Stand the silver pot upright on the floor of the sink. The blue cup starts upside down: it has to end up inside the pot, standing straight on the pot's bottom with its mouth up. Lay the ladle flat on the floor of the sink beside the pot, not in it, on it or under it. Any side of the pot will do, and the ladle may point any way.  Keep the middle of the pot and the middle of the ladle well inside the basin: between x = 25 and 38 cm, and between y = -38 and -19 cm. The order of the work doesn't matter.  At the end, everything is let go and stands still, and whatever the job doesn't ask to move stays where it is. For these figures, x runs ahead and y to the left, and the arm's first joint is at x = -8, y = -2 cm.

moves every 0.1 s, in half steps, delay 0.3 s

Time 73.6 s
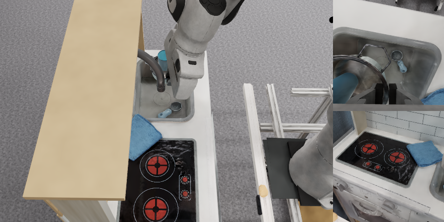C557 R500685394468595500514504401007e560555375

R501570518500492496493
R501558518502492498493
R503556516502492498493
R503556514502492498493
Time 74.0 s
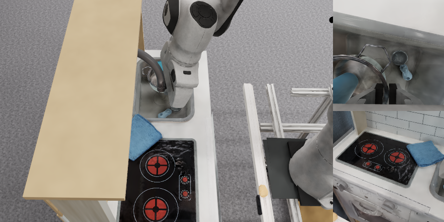C557 R499696395470595497516502401007e556563381

R505554514500492498493
R505552514500494498493
R507552514500494498493
R507550514500494498493
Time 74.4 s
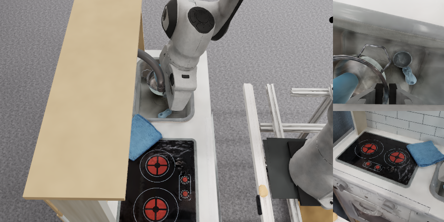C557 R498699395470595498516503401007e555566383

R507550514500494498493
R507550514500492500493
R507546514500492500493
R507540514500494500493
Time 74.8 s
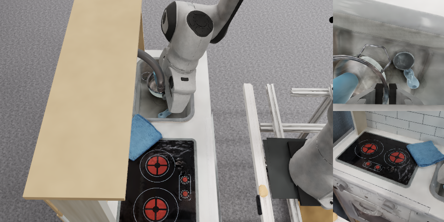C557 R498702395470596498516502401007e554568384

R509536514500494498493
R509532514500494498493
R511532515502494498493
R511532515500494498493
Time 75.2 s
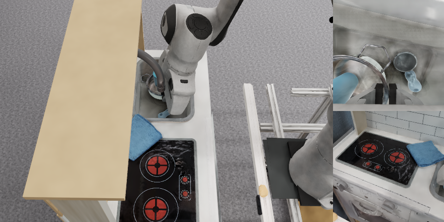C557 R497704395470595497516502401007e553570385

R509530512
R508522508
R504512504
hold
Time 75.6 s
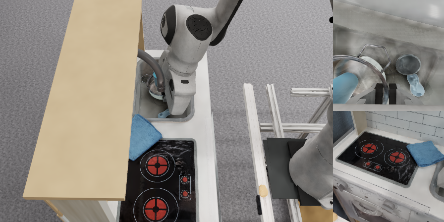C557 R498706396471596498519503402007e553571386

hold
R500502496
R500502496
R500502496500502500514
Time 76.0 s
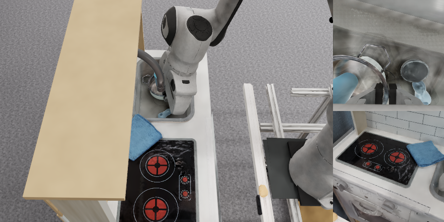C557 R499708397471596497520503402007e553573387

R500502496500500500511
R500502496500500500511
hold
R498496502
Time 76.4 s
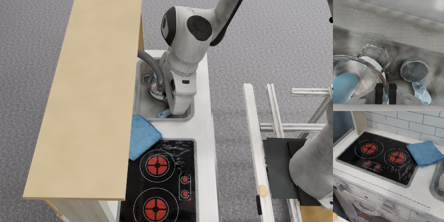C557 R499708397471596497519503402014e553573387

R498492506
R498492506
R500492504
R502494502
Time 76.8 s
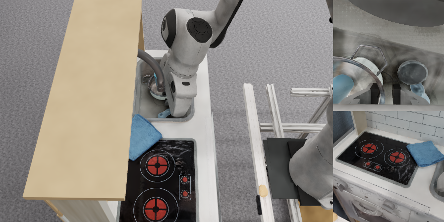C557 R499709396471596496519502402017e553574388

R502494500
R502494500
R502494500
R502494500
R502494500
R502494500
R504496498
R504498496
R504500496
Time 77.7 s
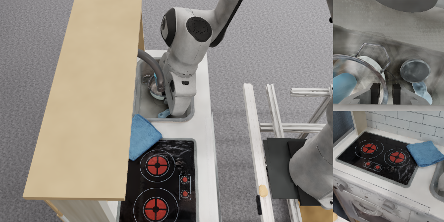C557 R498709397471596497519503402017e553573387

R504500496
R502500498
hold
hold
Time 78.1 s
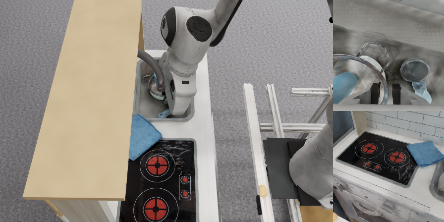C557 R498708397471596497519503402017e553573387

hold
R504474500
R506450500
R512408501
R518374499
R544362500
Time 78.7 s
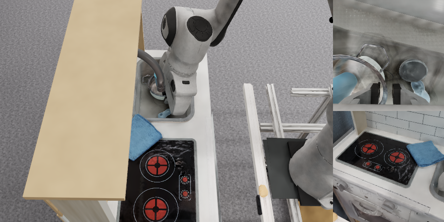C557 R499707397471596497519503402017e554571387

R568362499
R560404497
R544446494
R524482493
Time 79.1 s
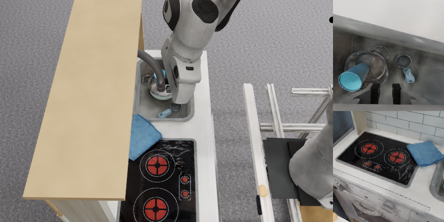C557 R501692397470595497520503402017e558562381

R508502492
R500508494e488506499
R498508498
R496506498
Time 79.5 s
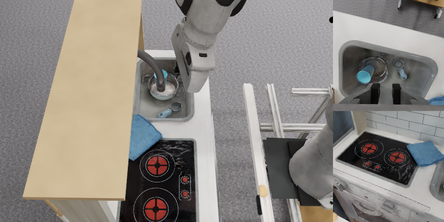C557 R508681397470596499518505402017e564552375

R494506498
R492504498
R494506500
R496506500
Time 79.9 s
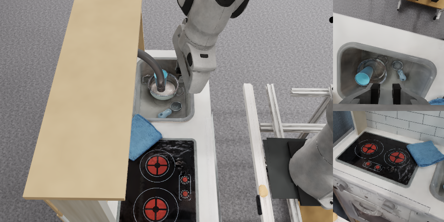C557 R508682397471596498519504402017e563552375

R498504502
R498502502
R496500504
R496498504
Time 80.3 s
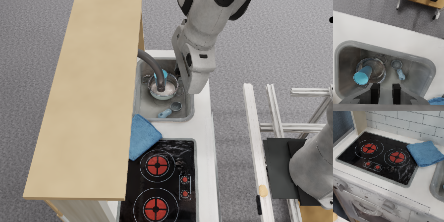C557 R508682396471596497519503402017e563552375

R496498504
R496498502
hold
hold
hold
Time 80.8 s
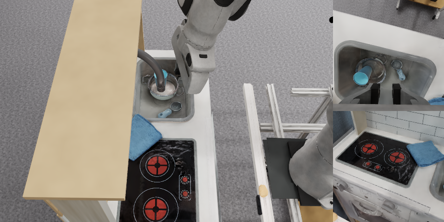C557 R508682397471596497519503402017e562553375

hold
hold
hold
hold
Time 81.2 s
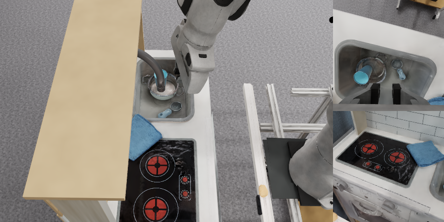C557 R508682397471596497519503402017e562553375

hold
hold
hold
hold
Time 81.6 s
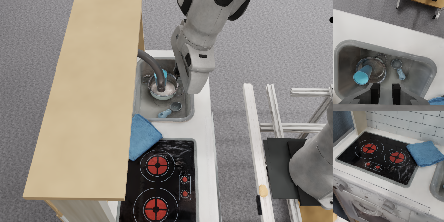C557 R508682397471596497519503402017e562553375

hold
hold
hold
hold
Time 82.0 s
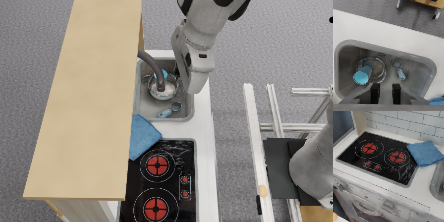C557 R508682397471596497519503402017e562553375

done
